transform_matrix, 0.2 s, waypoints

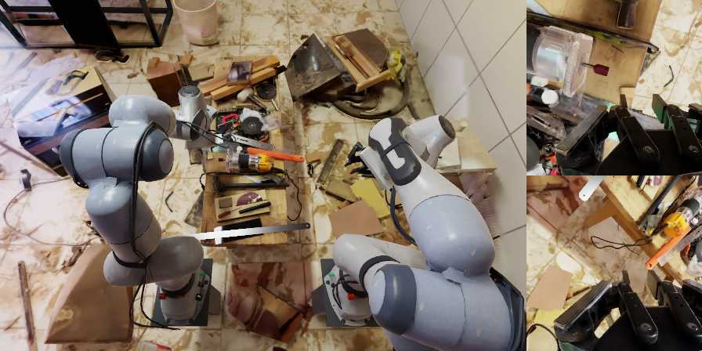R 339 -295 251, 17 44 -88, 65 62 44, 30. L 521 260 86, -2 1 -100, -26 97 2, 39. Camera -164 11 1118, 48 0 -88, 0 -100 0
right matrix: -0.740 0.651 0.170 0.339 0.648 0.622 0.441 -0.295 0.181 0.436 -0.882 0.251; gripper: 0.030
left matrix: -0.967 -0.256 -0.019 0.521 -0.256 0.967 0.013 0.260 0.015 0.017 -1.000 0.086; gripper: 0.039

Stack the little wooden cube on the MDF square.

right matrix: -0.739 0.651 0.170 0.339 0.648 0.622 0.439 -0.295 0.181 0.435 -0.882 0.251
left matrix: -0.965 -0.262 -0.005 0.534 -0.262 0.965 0.014 0.261 0.001 0.015 -1.000 0.071
